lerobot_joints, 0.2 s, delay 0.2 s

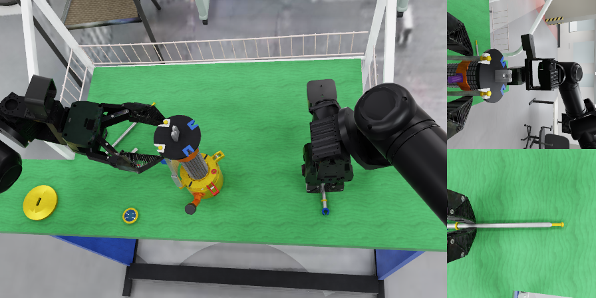R joints -58 -45 74 -78 -138 61 -65, 429 -234 33, -1 -1 -100, 11 -99 0, 6. L joints -28 43 -38 -94 36 9 -65, 442 36 217, -4 -96 -26, -100 5 0, 57. Camera 160 -200 874, 38 19 -91, 10 -98 -16
{"right_j1.pos": -57.6, "right_j2.pos": -45.4, "right_j3.pos": 74.5, "right_j4.pos": -78.0, "right_j5.pos": -137.9, "right_j6.pos": 61.1, "right_j7.pos": -64.8, "right_grip.pos": 7, "left_j1.pos": -27.6, "left_j2.pos": 43.3, "left_j3.pos": -38.1, "left_j4.pos": -94.2, "left_j5.pos": 35.6, "left_j6.pos": 8.9, "left_j7.pos": -65.4, "left_grip.pos": 61}

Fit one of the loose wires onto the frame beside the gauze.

{"right_j1.pos": -60.1, "right_j2.pos": -47.4, "right_j3.pos": 74.4, "right_j4.pos": -81.2, "right_j5.pos": -144.1, "right_j6.pos": 61.1, "right_j7.pos": -70.1, "right_grip.pos": 0, "left_j1.pos": -27.6, "left_j2.pos": 43.3, "left_j3.pos": -38.1, "left_j4.pos": -94.2, "left_j5.pos": 35.6, "left_j6.pos": 8.9, "left_j7.pos": -65.4, "left_grip.pos": 17}
